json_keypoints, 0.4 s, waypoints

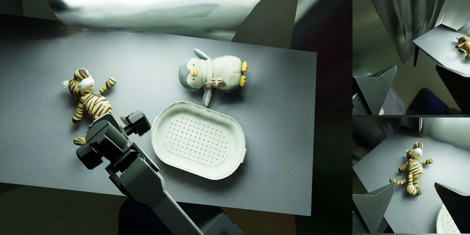R 512 -253 180, 64 2 -77, -15 -98 -14, 85. L 356 246 280, 77 -2 -64, -2 -100 0, 86. Camera 360 -332 852, 7 -11 -99, -69 -72 4
{"right": {"points": [435.2, -254.5, 271.8, 519.9, -201.1, 187.3, 504.6, -304.1, 172.4]}, "left": {"points": [264.0, 248.4, 356.3, 354.9, 193.1, 279.7, 357.5, 298.9, 279.4]}}

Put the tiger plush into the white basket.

{"right": {"points": [535.2, -258.0, 145.9, 616.2, -203.6, 58.4, 593.2, -304.2, 37.8]}, "left": {"points": [264.0, 248.5, 356.3, 354.9, 193.2, 279.7, 357.5, 299.0, 279.5]}}
